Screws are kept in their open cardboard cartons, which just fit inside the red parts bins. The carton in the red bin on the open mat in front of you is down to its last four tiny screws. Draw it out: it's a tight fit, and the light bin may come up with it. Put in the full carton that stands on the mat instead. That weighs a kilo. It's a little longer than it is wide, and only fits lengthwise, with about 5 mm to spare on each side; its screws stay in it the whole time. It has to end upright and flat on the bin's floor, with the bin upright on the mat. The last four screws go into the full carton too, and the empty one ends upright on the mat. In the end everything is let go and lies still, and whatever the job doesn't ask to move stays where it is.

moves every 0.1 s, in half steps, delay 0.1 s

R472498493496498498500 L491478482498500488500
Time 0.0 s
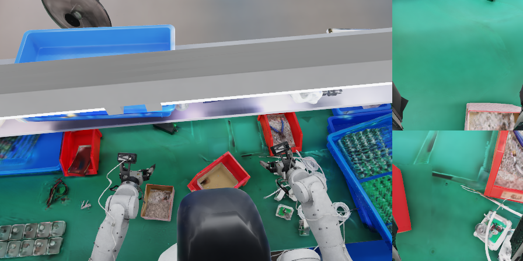C564 R580781354469560573593502538121e620755233 L437774343504557582600498496121e410758218

R442496484492494494500 L479458463497500476500
R425492482490490492500 L469452463497500478500
R425490482490490494500 L471458467497500482500
R432490486492492494500 L477464473499498484500
R432492486492492494500 L479466473499498484500
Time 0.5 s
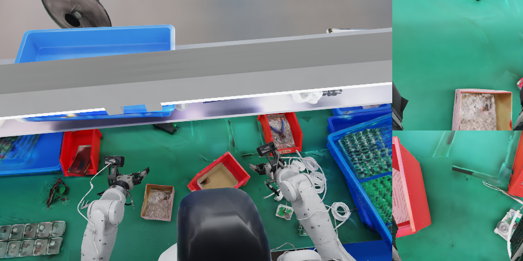C564 R566781350469568566591500542121e619756239 L433764335516558580598480496121e409757212

R426492484492490494500 L479466469497500482500
R428490484492490494500 L477464471499500484500
R428490484492492494500 L477464471499498484500
R426488484492492494500 L479464469497498482500
R426490484492492496500e484496562 L479466473497500482500
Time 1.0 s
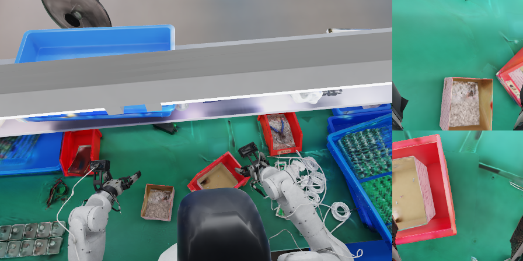C564 R552780346470575559588498547121e616758249 L429756328525557579594465496121e410757209

R428490484492492496500e486490566 L479466473499500482500
R431492482490490492500 L477464471499498482500e483482479
R430490486490492492500 L477466471497498484500e475474475
R428490486492492494500e470486569 L473470471496498486500
R428490484492492496500e476478569 L477468471497498484500
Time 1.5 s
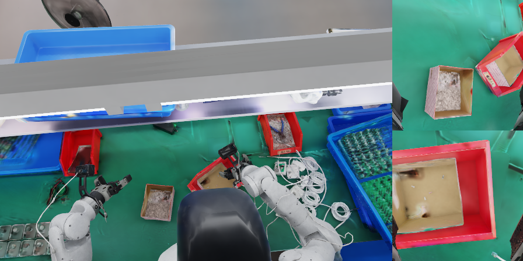C564 R532779341472582549585498553121e608757266 L425746320536553577585448496121e408754205

R440492486492492494500 L479470475497498484500e481476479
R460494493496494496500 L484480485498500490500e473468473
R468496495498494496500e499464546 L484490485496498494500
R466498491496496496500e498460548 L488488486496500492500
R474494497498496494500 L488486488498500492500e487478482
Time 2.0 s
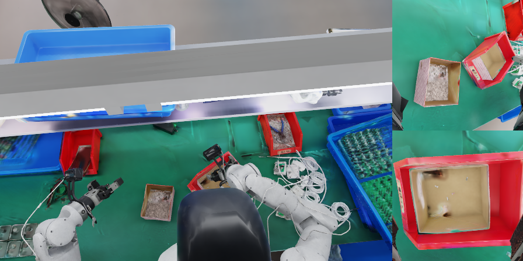C564 R520778338472586542582498557121e604751279 L421740315542550576579438498121e405750201

R476496495496496496500 L490488490500498494500e483472475
R478498495e493474530 L490496490498498498500
R484498497 L494494492498500498500
R488498500500498496500 L496494494498500496500
R486500496e497474524 L494494494e487478484
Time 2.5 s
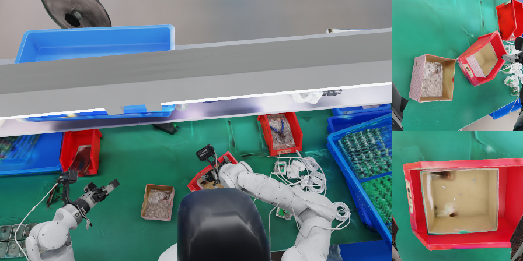C564 R515777337474588540581498559121e603745287 L420737313544549575575434498121e403746198

R484498495498498498500e501468526 L494494494500500496500e485474480
R492498500 L494498492
R494498502 L496500496
R496500500e500492506
Re502492504
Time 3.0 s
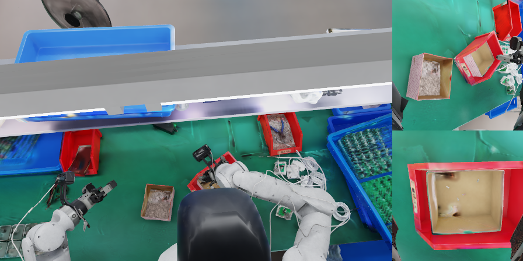C564 R512777336474588539580497560121e602741290 L419736312545547576574433498121e402744196

hold
hold
hold
R490526486502498502476
R481550471504498504476
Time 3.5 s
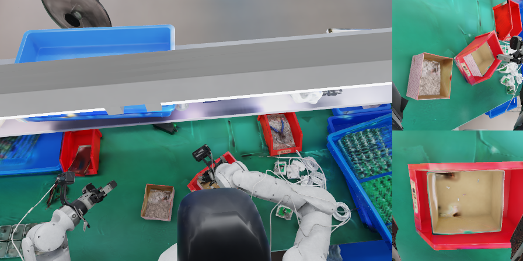C564 R512777336474588540580497560116e602741290 L419736312545548575574433498121e402743196

R487542472500498502485
R487540472502496502465e508504492
R481548471506498504467e506510486
R481560461504496502479
R479564463504496504470
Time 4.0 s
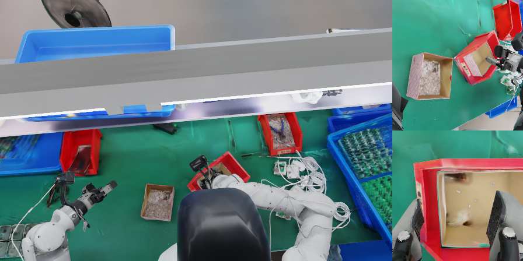C564 R507789330470585543579497561067e603745287 L419736312545548575574433498121e402743196

R481564465502496504473
R487558472500498502484
R493548484500498502486
R496542492500500500488e493530470
R498538494498500500493e493530470
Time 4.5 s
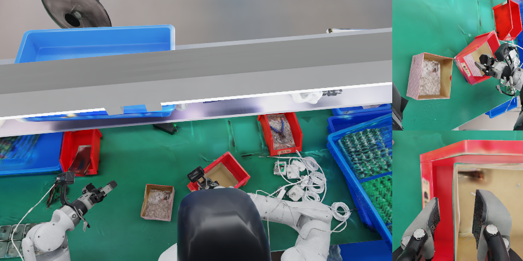C564 R504802325467583545578497562032e602751281 L419736312545548575574433498121e402743196

R496530494
R498516498
R498510498500500500490
R496510500500500500490
R498514498500500500494e495514484
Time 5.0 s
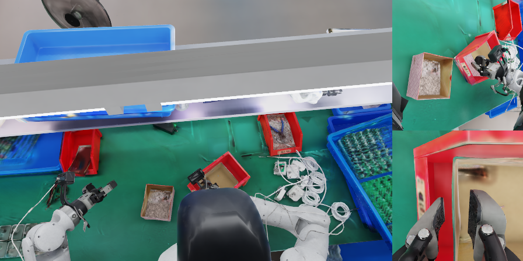C564 R504808324468583545579498562022e601755276 L419736312545548575574433498121e402743196

R496514498e495516482
R498516496
R498514498
R498508500
R498502500500498500481
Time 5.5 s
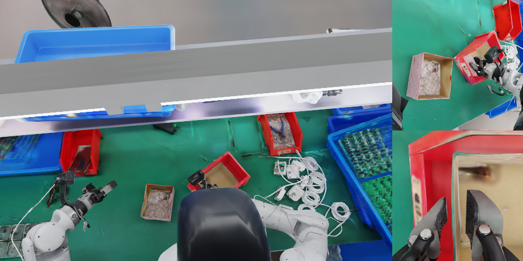C564 R504812324468584545579497562019e601758274 L419736312545548575574433498121e402743196

R496498500500498500481
R498498500500500500492
hold
hold
hold
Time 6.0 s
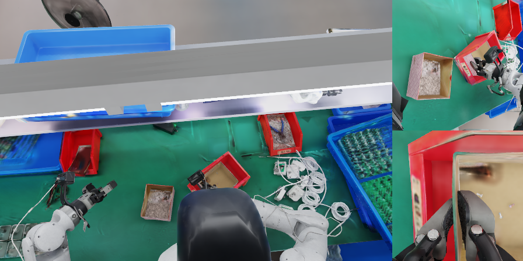C564 R504812324468584544578497562002e601757274 L419736312545548575574433498121e402743196

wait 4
R498480500
R498462500
R498438502
R502422506
R500410510e499484520
R500408508e497482524
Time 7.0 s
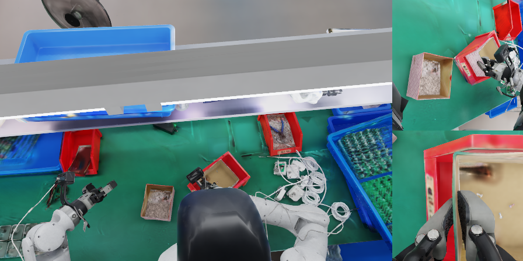C564 R504799323468584544578497562002e600754278 L419736312545548575574433498121e402743196

R496408506
R498408506
R498442506
R498478506
hold
